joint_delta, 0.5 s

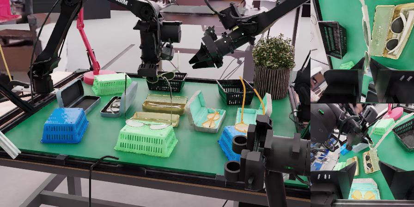R joints -23 79 42 -1 -32 14, 59 -85 159, -23 83 -52, 86 -7 -50, 56. L joints 1 121 99 -69 -21 -3, 65 64 105, 34 2 -94, -94 -9 -34, 11. Camera -1178 -266 485, 91 23 -35, 25 -97 0

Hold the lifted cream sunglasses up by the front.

R493545454673457597501 L442500487519401400489
